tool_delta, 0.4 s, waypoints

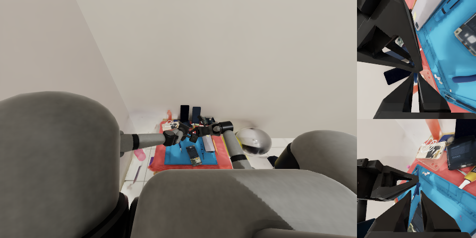R 87 569 429, -84 50 21, 52 66 54, 20. L 57 569 450, 42 65 63, -37 76 -53, 8. Base. Camera 674, 0 71 71, 100 0 0

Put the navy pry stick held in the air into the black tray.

R501501501499500500490 L500500500500500500494 B500500500
